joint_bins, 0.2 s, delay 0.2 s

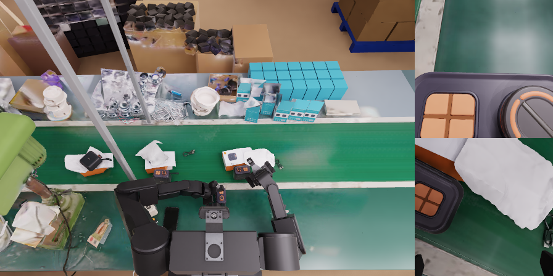R joints -12 21 10 -104 -10 22 78, 444 -232 101, 56 -1 -83, 49 -80 34, 99. L joints 51 -30 -92 97 50 -16 -30, 318 -27 60, -1 -69 -72, -100 -2 3, 89. Camera -126 -1 1330, 54 3 -84, 1 -100 -3

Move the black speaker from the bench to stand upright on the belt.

128 128 128 128 128 128 128 253 128 125 134 125 135 140 126 122
